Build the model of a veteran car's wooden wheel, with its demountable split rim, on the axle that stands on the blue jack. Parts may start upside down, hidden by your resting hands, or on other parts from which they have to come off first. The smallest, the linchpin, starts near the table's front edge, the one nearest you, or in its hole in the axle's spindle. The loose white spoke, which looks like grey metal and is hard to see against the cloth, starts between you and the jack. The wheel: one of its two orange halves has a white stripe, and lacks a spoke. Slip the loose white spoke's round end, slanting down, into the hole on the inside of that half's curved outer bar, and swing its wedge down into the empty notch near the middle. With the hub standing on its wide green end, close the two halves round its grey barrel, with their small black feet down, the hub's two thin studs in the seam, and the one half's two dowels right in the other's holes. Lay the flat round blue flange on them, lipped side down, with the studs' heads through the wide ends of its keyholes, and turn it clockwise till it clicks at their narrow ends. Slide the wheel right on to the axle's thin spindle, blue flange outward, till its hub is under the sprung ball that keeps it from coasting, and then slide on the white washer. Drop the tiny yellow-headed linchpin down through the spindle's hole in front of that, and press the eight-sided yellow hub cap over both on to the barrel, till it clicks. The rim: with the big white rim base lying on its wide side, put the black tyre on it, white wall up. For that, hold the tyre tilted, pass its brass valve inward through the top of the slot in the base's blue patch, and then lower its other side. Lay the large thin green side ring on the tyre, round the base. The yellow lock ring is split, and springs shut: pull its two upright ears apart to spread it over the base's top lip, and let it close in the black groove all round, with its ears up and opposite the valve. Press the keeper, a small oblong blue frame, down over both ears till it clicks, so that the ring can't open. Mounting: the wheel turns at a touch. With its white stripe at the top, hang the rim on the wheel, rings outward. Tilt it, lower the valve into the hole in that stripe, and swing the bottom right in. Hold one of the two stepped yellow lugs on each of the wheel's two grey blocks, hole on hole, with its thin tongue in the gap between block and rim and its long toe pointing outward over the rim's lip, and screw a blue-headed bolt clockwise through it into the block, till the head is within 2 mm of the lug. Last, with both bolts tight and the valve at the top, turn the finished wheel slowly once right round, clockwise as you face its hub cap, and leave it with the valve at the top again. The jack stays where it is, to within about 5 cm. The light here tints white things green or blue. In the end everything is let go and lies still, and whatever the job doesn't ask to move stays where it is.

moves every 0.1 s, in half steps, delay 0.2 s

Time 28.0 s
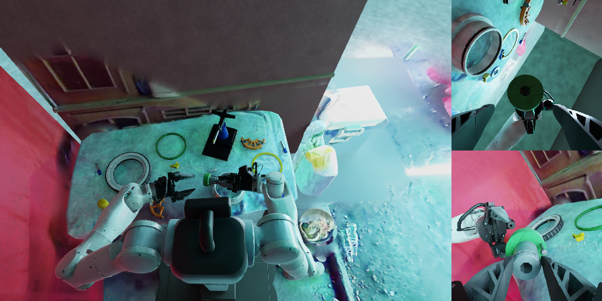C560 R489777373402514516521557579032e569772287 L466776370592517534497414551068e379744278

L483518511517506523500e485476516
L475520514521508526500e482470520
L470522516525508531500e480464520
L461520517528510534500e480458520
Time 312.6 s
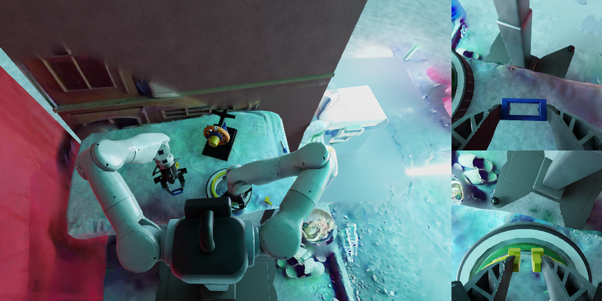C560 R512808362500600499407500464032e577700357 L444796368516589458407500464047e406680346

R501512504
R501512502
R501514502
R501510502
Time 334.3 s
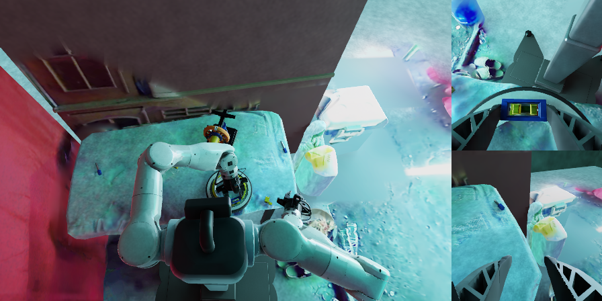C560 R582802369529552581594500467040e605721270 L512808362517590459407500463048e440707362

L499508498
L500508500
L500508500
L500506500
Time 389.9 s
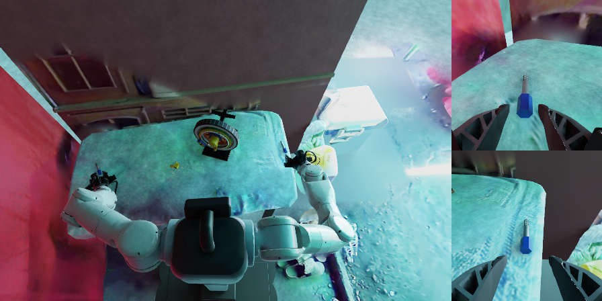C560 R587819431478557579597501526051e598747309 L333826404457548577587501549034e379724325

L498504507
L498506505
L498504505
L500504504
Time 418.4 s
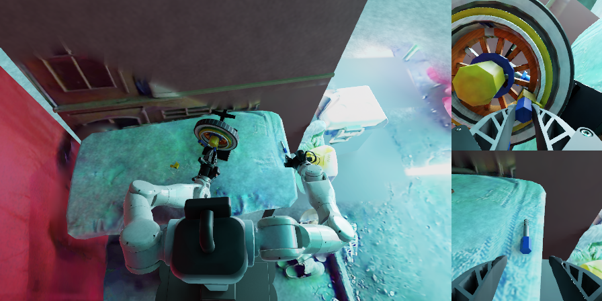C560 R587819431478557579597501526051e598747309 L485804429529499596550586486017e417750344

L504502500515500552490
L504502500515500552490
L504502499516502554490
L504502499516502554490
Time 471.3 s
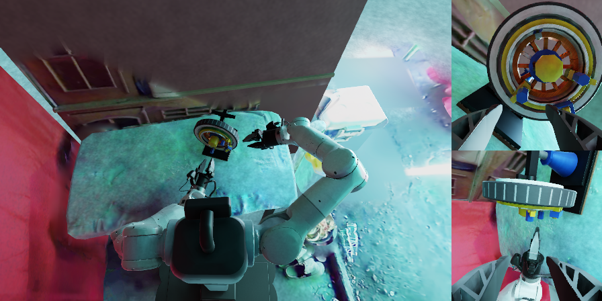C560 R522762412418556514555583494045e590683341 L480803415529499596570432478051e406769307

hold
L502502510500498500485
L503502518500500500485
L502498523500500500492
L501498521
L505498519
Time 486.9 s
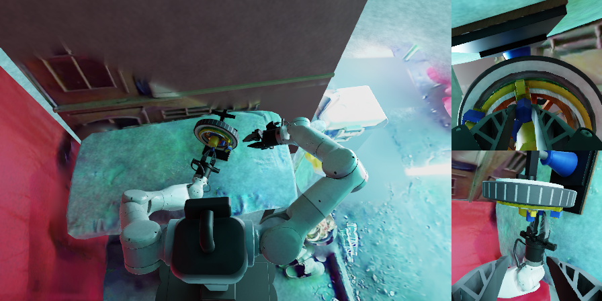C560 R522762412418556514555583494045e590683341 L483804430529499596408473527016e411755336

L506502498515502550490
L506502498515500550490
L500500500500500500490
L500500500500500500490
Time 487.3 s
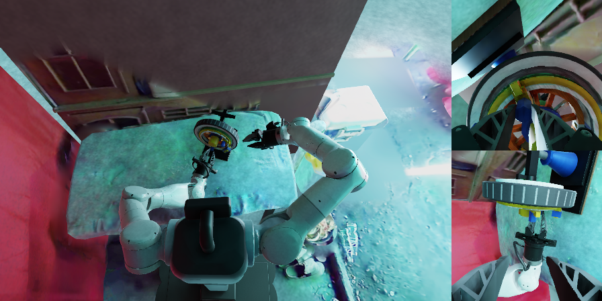C560 R522762412418556514555583494045e590683341 L482804430528498596427434520017e412753339

L498500501505498513490
L500500500502500506490
hold
hold
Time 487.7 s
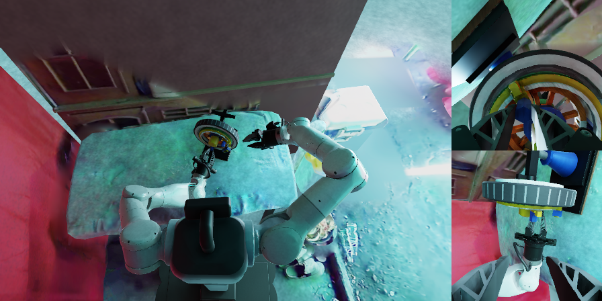C560 R522762412418556514555583494045e590683341 L482803430527498596430431518017e412752340

hold
L496500501503500514490
L491498504507500525490
L486498503508500527490
L486496503508500527490
L486496503508500527490
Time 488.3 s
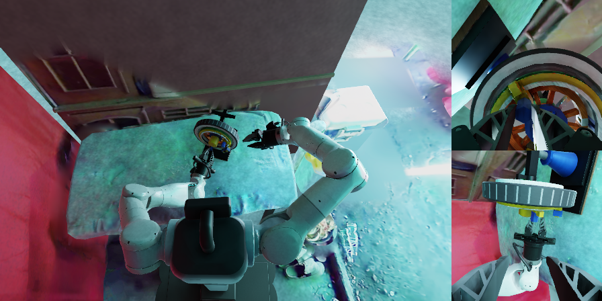C560 R522762412418556514555583494045e590683341 L481803431528498596439423516017e411751340

L486494503508500527490
L486494503508498527490
L487494505508498527490
L491496504504500516490
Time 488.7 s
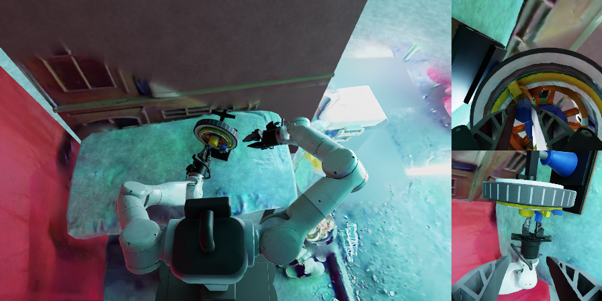C560 R522762412418556514555583494045e590683341 L478802432528497596455411511017e410748342

L491494504504500518490
L488492502507500525490
L487490505508500527490e500474517
L489490504510500526490e503472520
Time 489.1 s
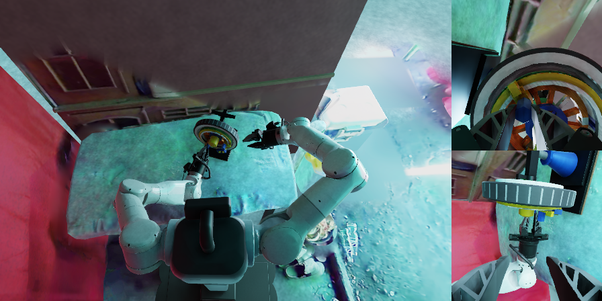C560 R522762412418556514555583494045e590683341 L477801432528498596467406507017e409746343

L489490504510500526490
L489490504508498527490
L491488504508498527490
L491488504508500527490
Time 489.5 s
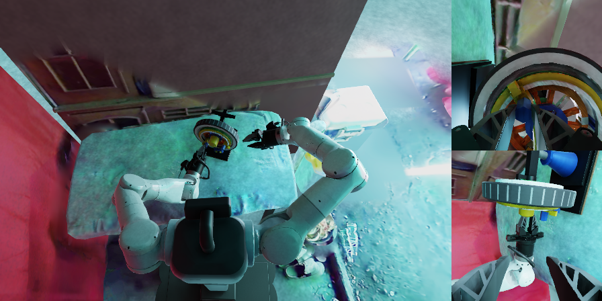C560 R522762412418556514555583494045e590683341 L474799433528497596489401500017e409741346

L493492503506500515490e503478514
L496496501e505486509
hold
hold
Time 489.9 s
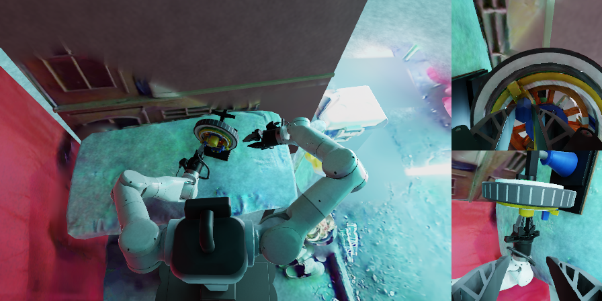C560 R522762412418556514555583494045e590683341 L473798433529497596503400496017e409738348

hold
hold
L498498501501500502514
L498498501500500500514
L498498501500500500511
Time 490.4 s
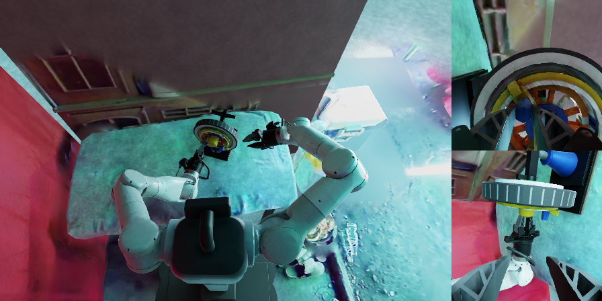C560 R522762412418556514555583494045e590683341 L473797433529497596503400495018e410737348

hold
hold
hold
hold
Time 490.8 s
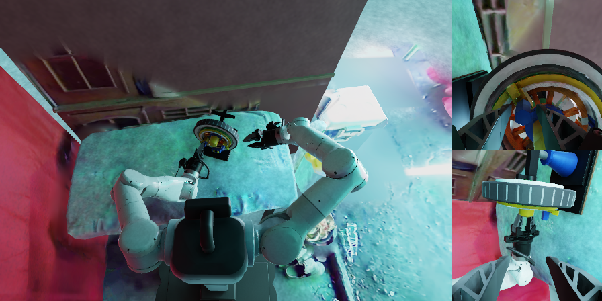C560 R522762412418556514555583494045e590683341 L472797433529496596504400495029e409737348

hold
L498498501
L498498501491500469500
L500500500481502439500
L499504498478502429500
L497502499480502431500
L497502499480502431500
L496504500478502431500
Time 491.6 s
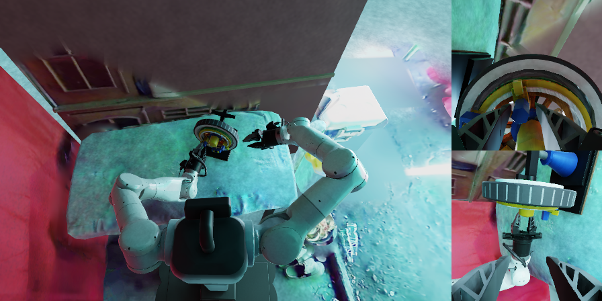C560 R522762412418556514555583494045e590683341 L473797433529496596461408508029e407740345

L496504500478500431500
L497504499478500431500
L499504498478502429500e498514488
L496502501480502431500
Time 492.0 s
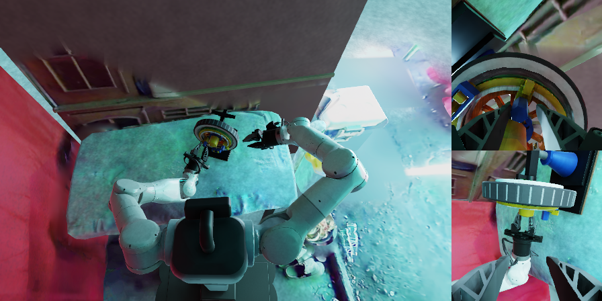C560 R522762412418556514555583494045e590683341 L473797433529496596421443522029e405744341

L498500501480502431500
L497504499478502431500
L497502499480502431500
L497502499480502431500
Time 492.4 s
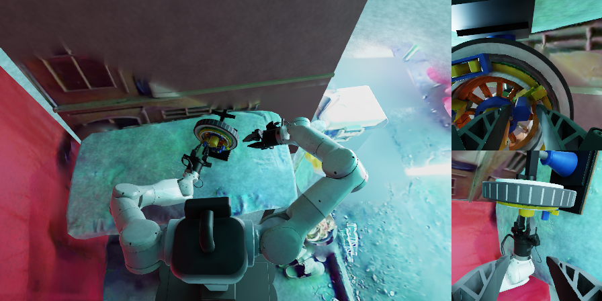C560 R522762412418556514555583494045e590683341 L473797433529497596405488528029e404747339

L496502500478502431500e496540456
L496502500478500431500e499548447
L495506498478500429500
L499502498480502431500
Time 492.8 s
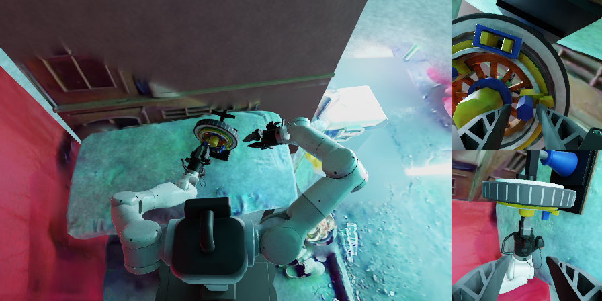C560 R522762412418556514555583494045e590683341 L473797434529497596417548527029e404754332

L499502498480502431500
L499504498478502429500
L499504498478502429500
L501500497479502429500
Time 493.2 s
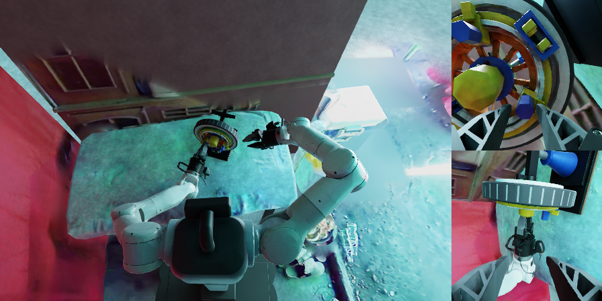C560 R522762412418556514555583494045e590683341 L472797434529497596454587517029e405762323

L503502497479502429500
L501502497478502431500
L502500499478502431500
L502498499479502429500
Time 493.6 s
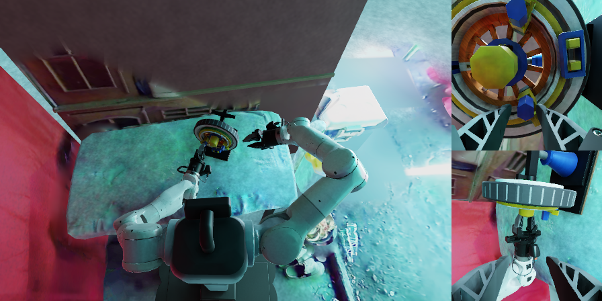C560 R522762412418556514555583494045e590683341 L472797433529496596499600504029e408767317

L503500497479502429500
L501502497479500429500
L502502499478502429500
L502502499478504431500
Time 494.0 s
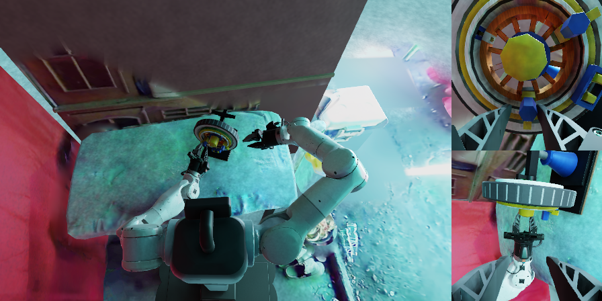C560 R522762412418556514555583494045e590683341 L472797433529497596550586488029e411770313

L499500498490500461477
L503500497498500490477
L502500499499500498488
L502500499500500500491
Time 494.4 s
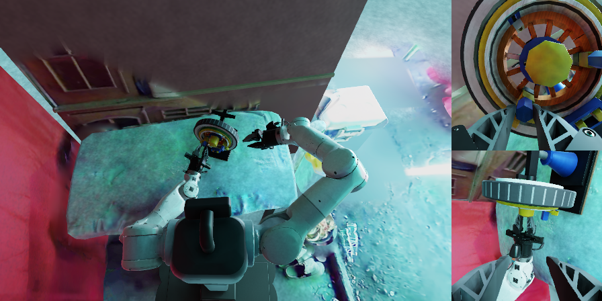C560 R522762412418556514555583494045e590683341 L472797433529497596581555478019e415773309

L500500500500500500491
L500500500500500500491
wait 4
L498494501505500513490
L494488500507500525490
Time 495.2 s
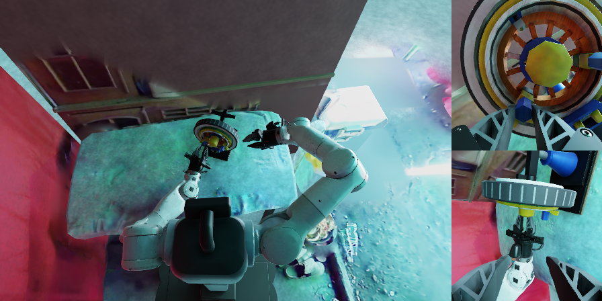C560 R522762412418556514555583494045e590683341 L472797433528497596581554478016e414773309

L493484503509500531490
L493482503509500531490
L494484502509500531490
L494482502511500530490
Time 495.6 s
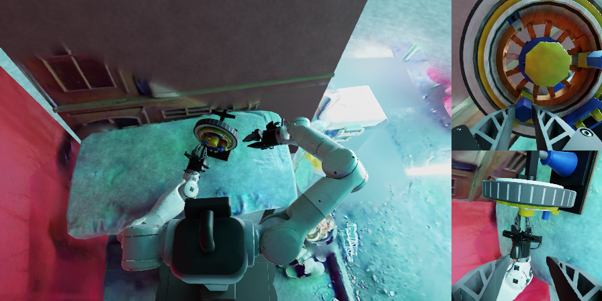C560 R522762412418556514555583494045e590683341 L471795434529497596570569481016e412771310

L496482501511500530490
L496482501509500531490
L498482501509500531490
L498482501509500531490
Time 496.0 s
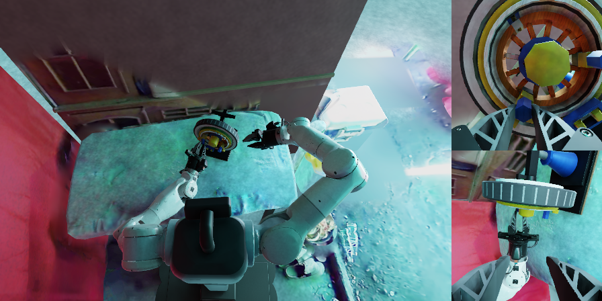C560 R522762412418556514555583494045e590683341 L470792434530496595552584487016e409769311

L501482502509500531490
L501482502511500530490
L502482499511500530490
L502482499509500531490
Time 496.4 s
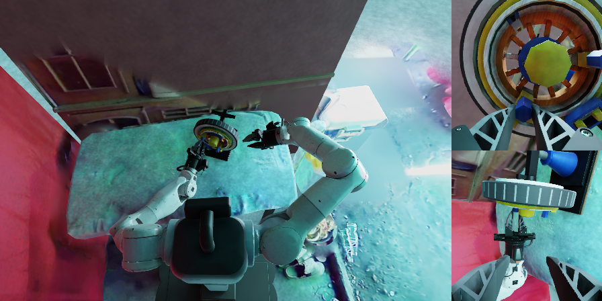C560 R522762412418556514555583494045e590683341 L470789434530497595535594493016e406767313

L504482499509500531490
L504482500509500531490
L506482500509500531490
L506482498509500531490
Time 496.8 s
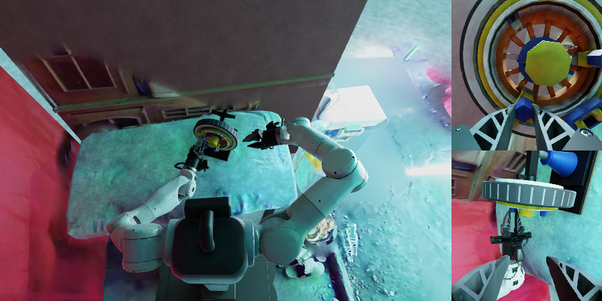C560 R522762412418556514555583494045e590683341 L471785434531496595513599500016e403764315

L507482497509500531490
L507484497511500530490
L510484498511500528490
L510484498509500531490e486474525
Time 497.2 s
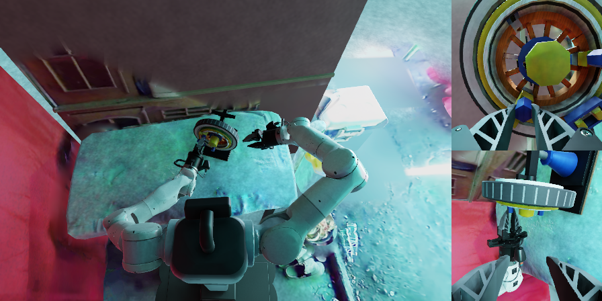C560 R522762412418556514555583494045e590683341 L472782433531497595489599506016e400761318

L512484498509502531490e486472525
L511486496509502531490
L513486495511500530490
L513488495511500530490
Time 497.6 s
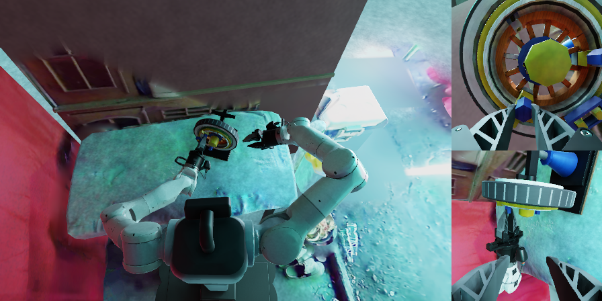C560 R522762412418556514555583494045e590683341 L474779433532497595465593514016e398756323

L514488497509500531490
L514490497509500531490
L515490494509500529490
L515492494509500529490
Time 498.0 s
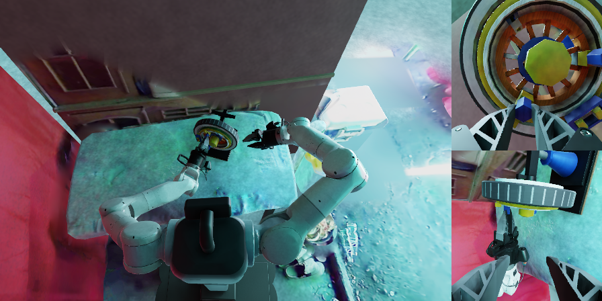C560 R522762412418556514555583494045e590683341 L477777432532498595445581521016e397753327

L515492494509502531490e501494508
L515494494509502531490e502496506
L515496494511500528490
L518496496511500530490
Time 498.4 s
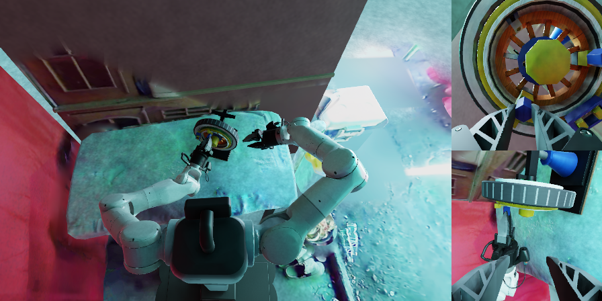C560 R522762412418556514555583494045e590683341 L480775431533499594428565526016e397750330

L518496496509500531490
L518498496509500531490
L518500496509500531490
L518500496509500531490
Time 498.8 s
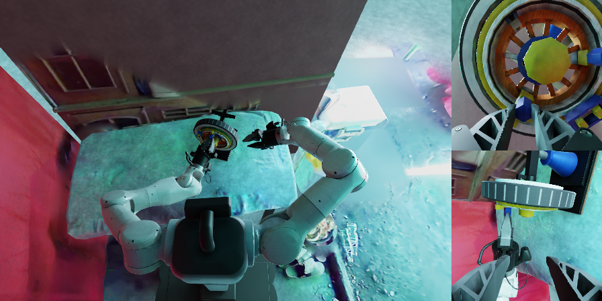C560 R522762412418556514555583494045e590683341 L483775430533499595416545530016e398748332

L518502496509500529490
L518504496509500529490
L517504494509502531490
L517506494509502531490
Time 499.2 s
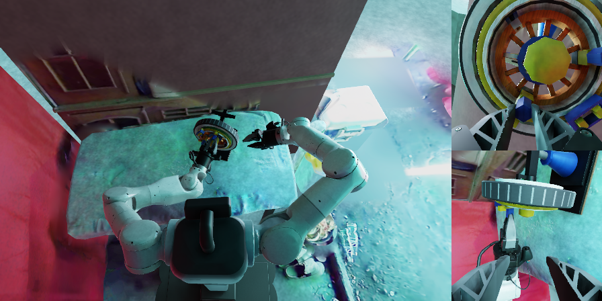C560 R522762412418556514555583494045e590683341 L486775429532499595408523532016e399746335

L518506496509500531490
L516508496509500531490
L515510494509500531490
L515510494508500531490
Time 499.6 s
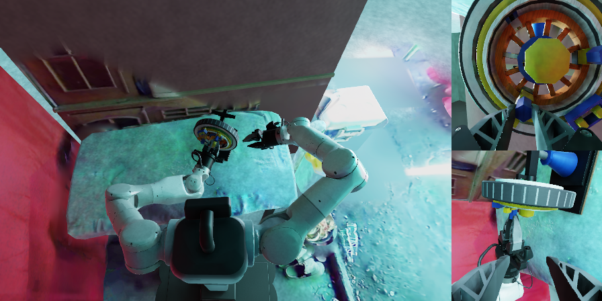C560 R522762412418556514555583494045e590683341 L489776428533500595405499533016e401745338

L513510495508500531490
L513512495509500531490
L513514495509500531490
L512514498509500531490
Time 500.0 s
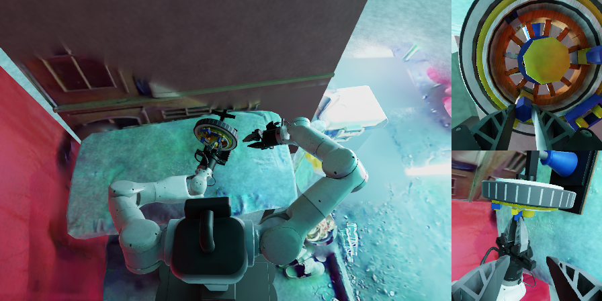C560 R522762412418556514555583494045e590683341 L492777427532501595408476531016e403744341

L507510497504500518490
L506508498504500516490
L506510498506500521490
L506512498506500521490
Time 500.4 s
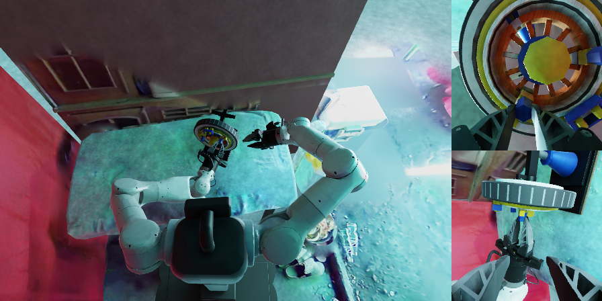C560 R522762412418556514555583494045e590683341 L494779426532501595414458529016e406743343

L506510498505500519490
L504510499504500518490
L504510499506500515490
L504510499506500515490
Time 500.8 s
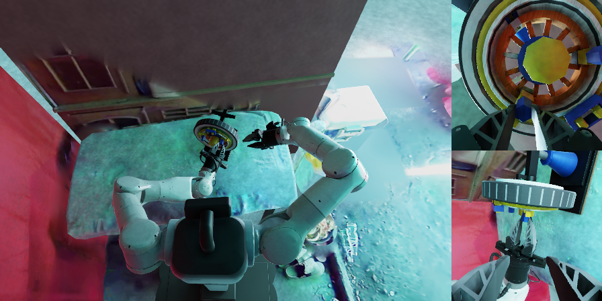C560 R522762412418556514555583494045e590683341 L495781426531502595420447527016e407743344

L502510499504500516490
L502510499503500514490
L502510499503500514490
L502510499504500516490
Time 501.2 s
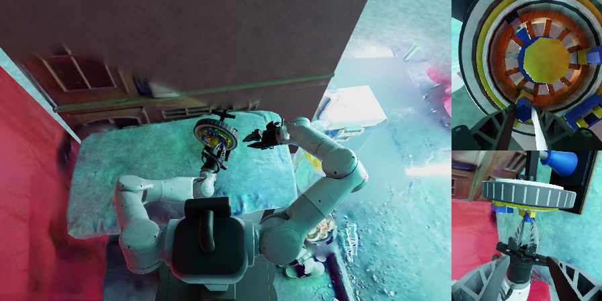C560 R522762412418556514555583494045e590683341 L496782425531502595427437525016e409742345

L502508499504500511490
L502508499504500511490
L500510500503500514490
L500510500504500516490
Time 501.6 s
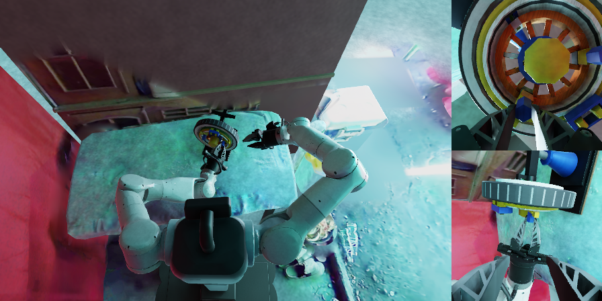C560 R522762412418556514555583494045e590683341 L497783425531501595433430523016e410742346

L500510500504500516490
L500508500502500512490
L500506500502500506490
L498504501
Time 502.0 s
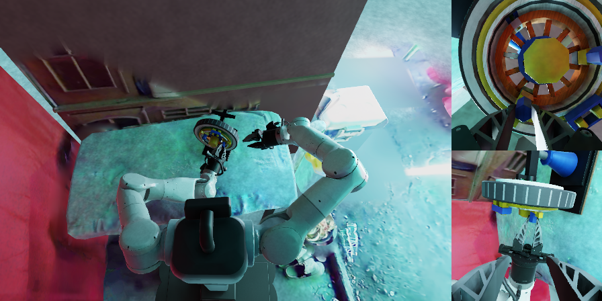C560 R522762412418556514555583494045e590683341 L497785425531502595440423521016e411742347

hold
hold
hold
L498502501500500500514
L498502501500500500514
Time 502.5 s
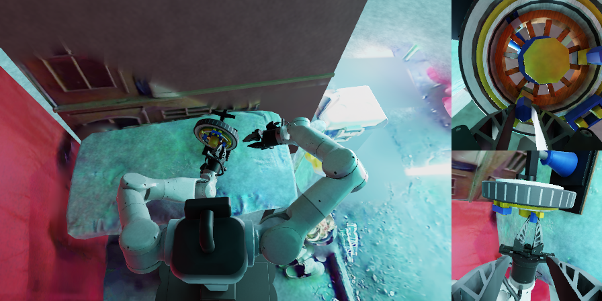C560 R522762412418556514555583494045e590683341 L497785425531502595441422521016e412742347

L500502500500500500511
hold
hold
hold
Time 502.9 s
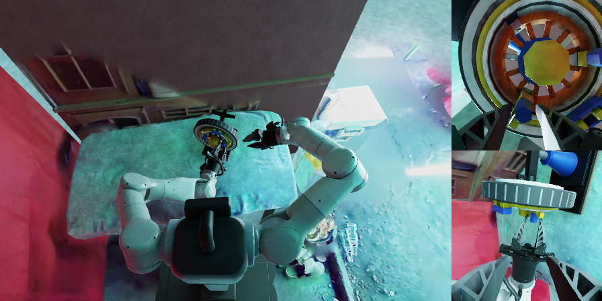C560 R522762412418556514555583494045e590683341 L497785425531502595441422520029e411742347

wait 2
L502502499
L502502499489500472500
L500500500481498443500
L494502502478496436500
L496504501478498436500
L496502501479498438500
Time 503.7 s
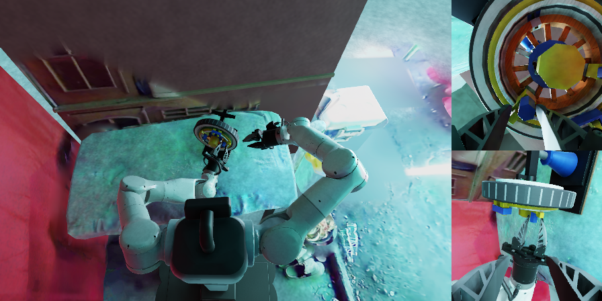C560 R522762412418556514555583494045e590683341 L498785425531502595422443527029e411745345

L494500502479498438500
L496500501480498435500
L494502502480498435500
L496502501478498436500
